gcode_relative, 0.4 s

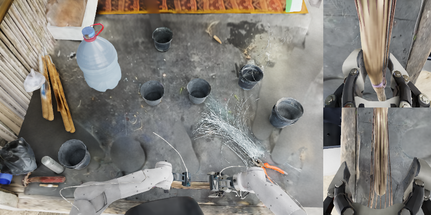R 290 -220 122, 1 74 -67, 100 -2 -1, 98. L 301 -20 57, -1 -12 -99, -100 3 0, 38. Camera 79 -3 1352, 47 2 -88, 2 -100 -1

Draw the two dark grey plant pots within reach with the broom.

T1 G91 G1 X0.0 Y0.0 Z0.0 A0.0 B0.0 C0.0 S83.0
T2 G91 G1 X-0.9 Y-1.8 Z9.5 A0.0 B0.0 C0.0 S0.0
